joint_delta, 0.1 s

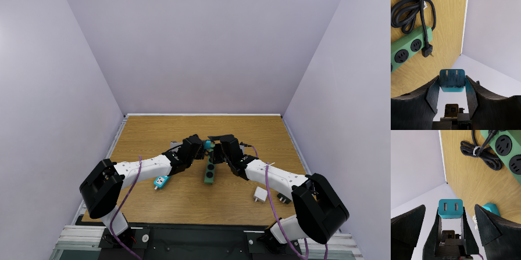R joints 34 85 49 5 15 106, 376 -62 173, 83 26 -50, -51 -2 -86, 81. L joints -48 97 64 -1 -28 -115, 376 -23 169, 84 -21 -51, 52 -1 86, 40. Camera -122 -21 828, 67 5 -74, 3 -100 -3

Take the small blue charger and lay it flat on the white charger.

R500500500500500499497 L500500500500500500485
